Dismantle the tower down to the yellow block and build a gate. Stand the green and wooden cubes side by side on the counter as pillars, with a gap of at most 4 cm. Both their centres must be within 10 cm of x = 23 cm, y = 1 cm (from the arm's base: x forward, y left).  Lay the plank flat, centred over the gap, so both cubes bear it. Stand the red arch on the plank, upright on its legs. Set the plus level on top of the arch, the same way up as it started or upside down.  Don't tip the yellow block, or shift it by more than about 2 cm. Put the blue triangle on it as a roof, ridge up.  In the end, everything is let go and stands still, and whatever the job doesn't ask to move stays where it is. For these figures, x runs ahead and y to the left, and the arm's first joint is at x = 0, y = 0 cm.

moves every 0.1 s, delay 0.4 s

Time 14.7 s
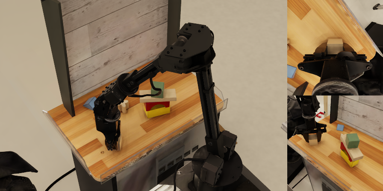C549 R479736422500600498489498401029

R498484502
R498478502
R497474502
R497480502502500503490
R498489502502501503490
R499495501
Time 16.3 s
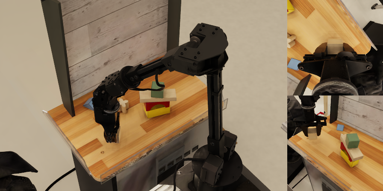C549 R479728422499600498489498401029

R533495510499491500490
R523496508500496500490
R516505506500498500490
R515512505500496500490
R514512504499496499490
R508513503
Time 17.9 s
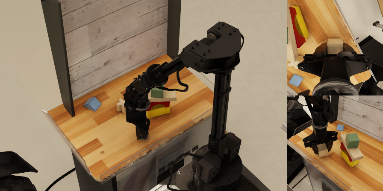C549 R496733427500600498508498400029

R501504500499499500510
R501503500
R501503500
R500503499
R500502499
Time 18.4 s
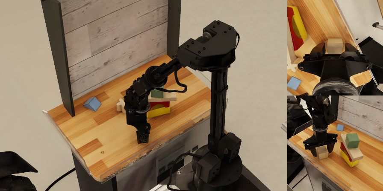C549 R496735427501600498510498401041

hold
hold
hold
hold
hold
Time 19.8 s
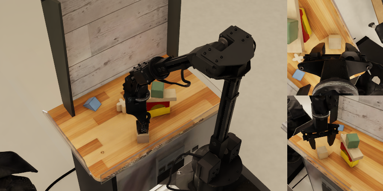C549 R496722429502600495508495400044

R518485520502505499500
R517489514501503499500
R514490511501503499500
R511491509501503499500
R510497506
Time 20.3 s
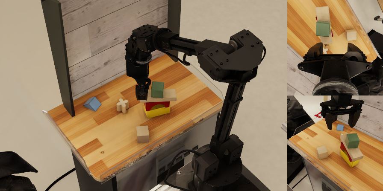C549 R498709441499600497497497400051

R509500504
R508502503
R507502503501501499500
R508503503
R507503503
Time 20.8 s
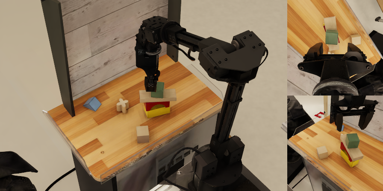C549 R503707445500600497493497400051

R505501502
R503500502
R502500501
R502500501
R502499501
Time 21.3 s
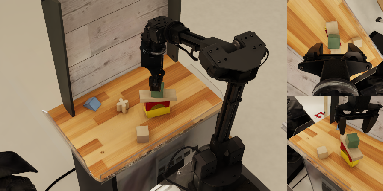C549 R505708446500600497491497400051

R502499501
hold
hold
hold
R500508500
R500517500
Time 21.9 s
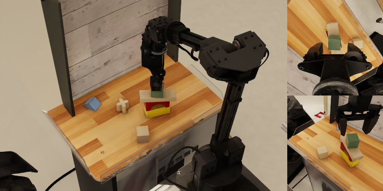C549 R506708446501600497492498400051

R500519500
R501518499
R501514500
R501511499
R500506500499500500468
R500502500499500500468
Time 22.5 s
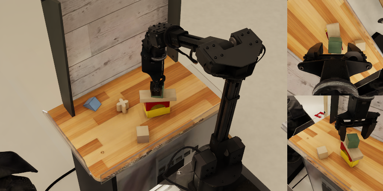C549 R506714446500600498492498400051

R500501500500500500480
R499501500500500500491
R499500500500500500491
R499500500500500500491
R499493501
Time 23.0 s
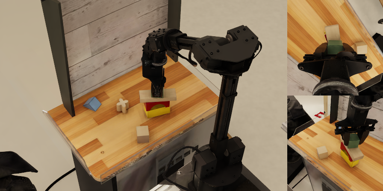C549 R506717446501600497492498400029

R499486502
R499483500
R499481500
R500486501
R499492501
R499495500
R500495499
R500496499
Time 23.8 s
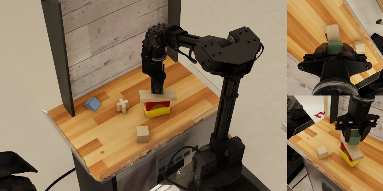C549 R506713447501600496492496400029

R500496500
R500497500
R500498499
hold
hold
hold
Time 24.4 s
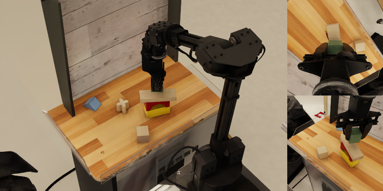C549 R506712447501600497492497400029

hold
R495493496
R491486493
R483494487501498501490
R475506480502495501490
R473517477501494500490
R474523476500494500490
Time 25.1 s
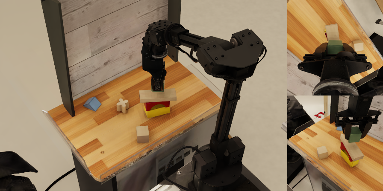C549 R506709445501600496491496400029

R477523478499494499490
R477525478498494499490
R477528477498495500490
R479528477498496500490
R483528480498496499490
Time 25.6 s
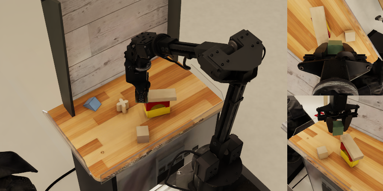C549 R495714436500600499497499400029

R486526484498496499490
R490523487498497499490
R494516491
R497514493
R497514495
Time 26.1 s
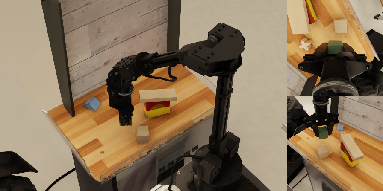C549 R486724429500600499503499400029

R497515495
R498512495
R499511495
R500511496
R500511496
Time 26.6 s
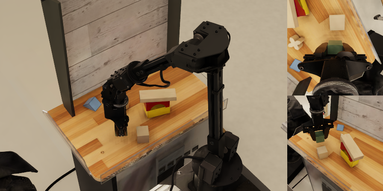C549 R484731427501600498506498400029

R500510497
R500509497
R500508497499500500515
R500506497499500500515
R500505497499501500511
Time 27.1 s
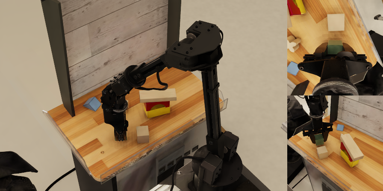C549 R483734427501600498506498400029

R500504497
R500504497
R500504497
R500503498
R500502498
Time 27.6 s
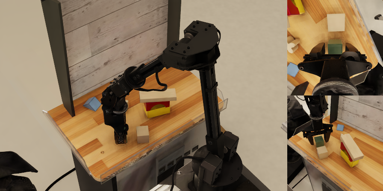C549 R483735427501600498506498400042

hold
hold
hold
hold
R500487502
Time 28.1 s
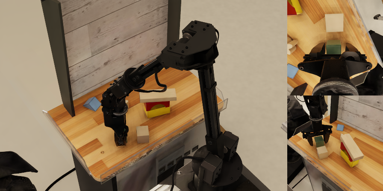C549 R483736426501600497505497400042

R501474504500502501500
R511467506501500500500
R520464508502498500500
R530464514502499501508
R537465519502501501508
R534469526502502501506
R528474529502503501500
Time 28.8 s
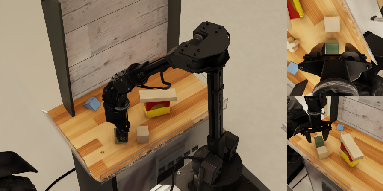C549 R486727426502600496506496400042

R524479528502503500500
R515486518502502500500
R512493517
R512495518
R512496520
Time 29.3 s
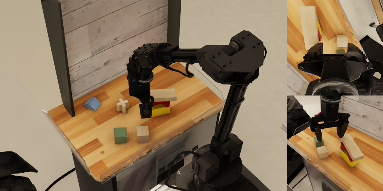C549 R499716434501600496507496400050

R512498516
R510499511498501498500
R508501507
R506504506
R506506505
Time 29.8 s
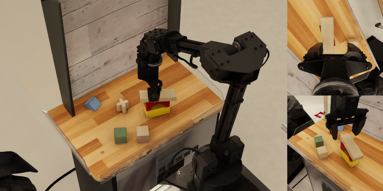C549 R503712442499600499507499400050

R505506505
R505506505
R504506505501500499500
R504503504
R503500503
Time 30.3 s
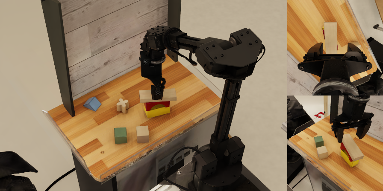C549 R505714444501600495506495400050

R504499502
R504499503
R504499503
R503499502
R502500501
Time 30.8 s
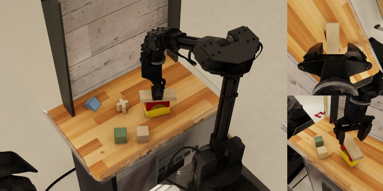C549 R505716445501600496505496400050

hold
hold
hold
hold
hold
R500506500
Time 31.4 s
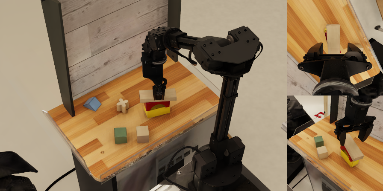C549 R506716446502600496506496400050

R500512500
R500514500
R501515498
R501511499
R501509499
R501505499500499500469
R500503499500499500469
R500501500500500500481
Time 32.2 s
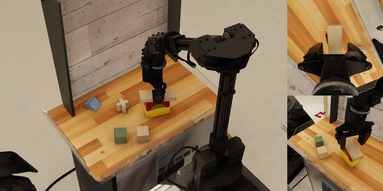C549 R506720446501600497506497400050

R500501499500500500491
R500501500500500500491
R500501500500501500492
R500494500
R499486502
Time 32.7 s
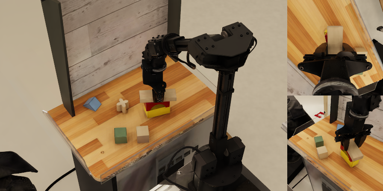C549 R506722446501600497506497400029

R499482502
R500480501
R499485501
R499491501
R500495501
R500496500
R500496500
R500495501
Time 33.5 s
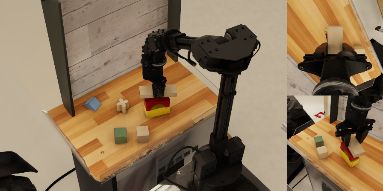C549 R506718446502600496506496400029

R500497500
R500498500
hold
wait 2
R492504490
R484507481501500500490
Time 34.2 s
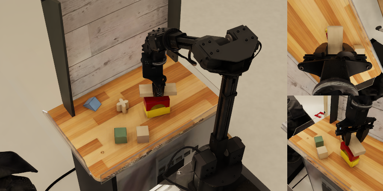C549 R506717446502600497506497400029

R478508474
R473509470501497501490
R475508472501497501490
R478510474
R481512477500499501490
R483512479
R488510484498499500490
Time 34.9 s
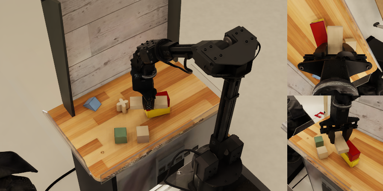C549 R498720436502600497503497400029

R491511488
R494514491
R494514491
R495511492
R497510494
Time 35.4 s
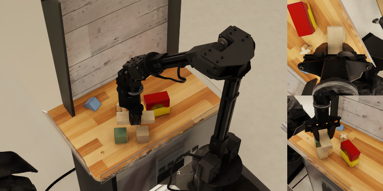C549 R492722429501600498504498400029

R498510495
R499511495
R499510496
R499510496
R499508496499501500515
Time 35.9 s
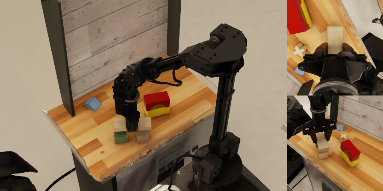C549 R490727427501600498505498400029

R499506496499501500515
R499504497500500501511
R499504497
R499504496
R499503497
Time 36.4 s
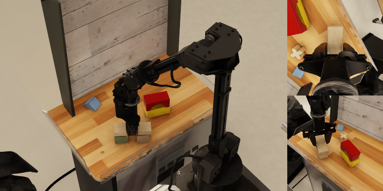C549 R490729427501600498504498400041

R500503498
R500502498
hold
hold
hold
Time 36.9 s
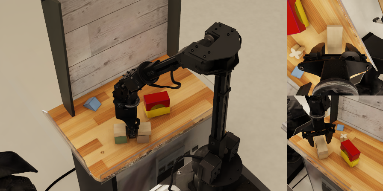C549 R490730427501600498505498400042

hold
R500489503
R501478505
R507474512500497500500
R510473520501496502500
R517479527502496502509
R522483531502495501509
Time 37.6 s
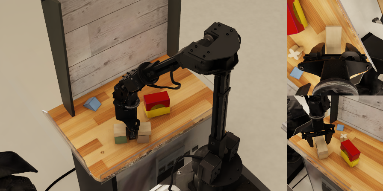C549 R491728426503600496505496400042

R521487528501497500505
R519490525501499500500
R517493521500498499500
R516496518500498499500
R513496515
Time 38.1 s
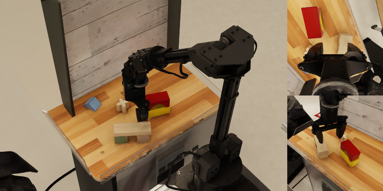C549 R496720435501600497516497401050

R512498512499499499500
R509500510
R508501509
R507502507500499499500
R507502508
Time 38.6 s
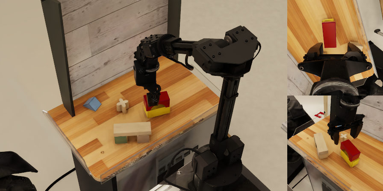C549 R502718443500600499521499402050

R507502509501500500500
R506501507
R504500504
R502499504
R502499504
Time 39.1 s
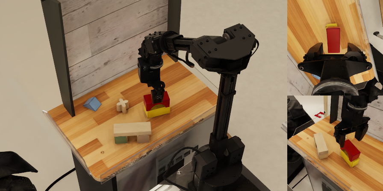C549 R504719446501600497522497403050

R502499503
R502499503
R502499502
R502499502
hold
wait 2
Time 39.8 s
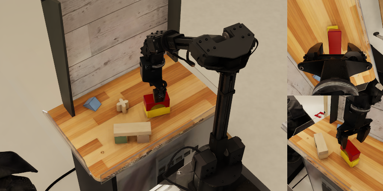C549 R505719447501600497521497402050

hold
R499509497500498500500
R498518493499496499500
R499520494498497499500
R500519495498498499500
R500515497
R500512497
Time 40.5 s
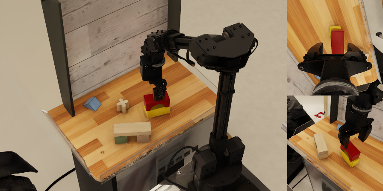C549 R505720448500600499522499403050

R500507496499499499469
R500503497499499500469
R499501498499500500482
R499501498499500500490
R499501498499500500490
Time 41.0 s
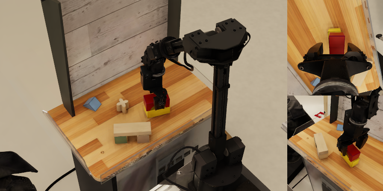C549 R505727447501600498524498403044

R499501498499500500490
R499493499
R499484500500500500490
R499478501
R498475502
R498482502
R498491501
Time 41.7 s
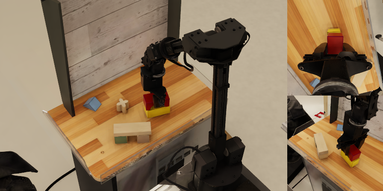C549 R506727447502600497524497403031

R499495501
R499496500
R499496500
R499496500
R499497500
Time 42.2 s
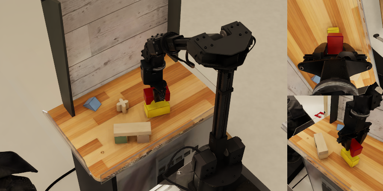C549 R506722447502600497524497403031

R499498500
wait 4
R495500489499503500490
R490500479499505499490
R483498473500505499490
R479498468500506499490
R481497473500504500490
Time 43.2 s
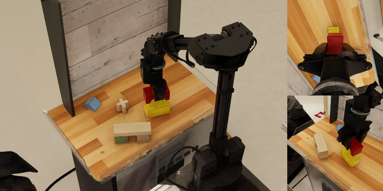C549 R505720447501600498523498403031

R483499477501502500490
R484501480502503501490
R486502482501502501490
R492501490
R494504492
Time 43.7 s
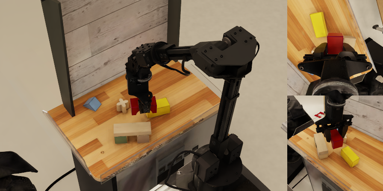C549 R496719434501600498510498401031

R496507492500501500490
R495508492500501500490
R496507494
R498508497
R499509498
